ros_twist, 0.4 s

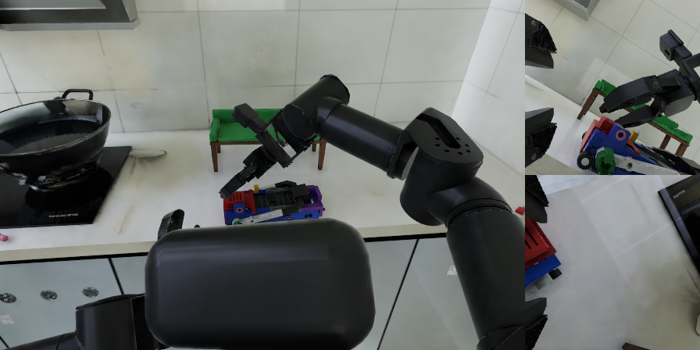R 613 49 61, 19 61 -77, 85 -50 -18, 82. L 491 138 74, 98 -14 14, 5 -51 -86, 46. Camera -67 20 562, 83 -7 -55, -8 -100 0

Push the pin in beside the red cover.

right_twist: {linear: {x: 0.000, y: 0.000, z: 0.000}, angular: {x: 0.00, y: 0.00, z: 0.00}}
right_gripper: {position: 0.082}
left_twist: {linear: {x: -0.015, y: 0.085, z: 0.049}, angular: {x: -0.26, y: 0.13, z: 0.30}}
left_gripper: {position: 0.047}
